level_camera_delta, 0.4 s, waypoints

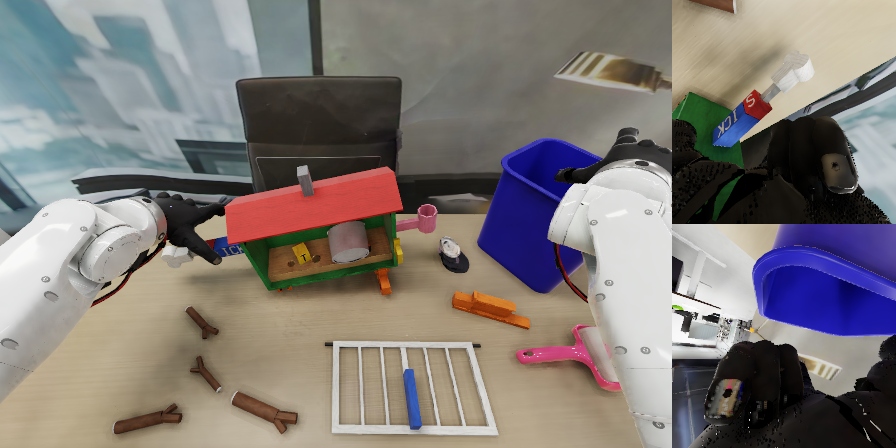R 460 331 423, 19 77 60, -85 44 -29, 91, tips -72 -88 202, -62 -211 200, -21 -125 110, -6 -125 109, 8 -117 98. L -279 481 412, 18 98 3, -12 -1 99, 94, tips -72 79 200, -53 216 201, -19 123 108, -9 124 94, 8 116 92. Camera 612, 0 72 69, 100 0 0

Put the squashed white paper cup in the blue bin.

R418446536517471461502t500500500i500500500 L502504504499500502500
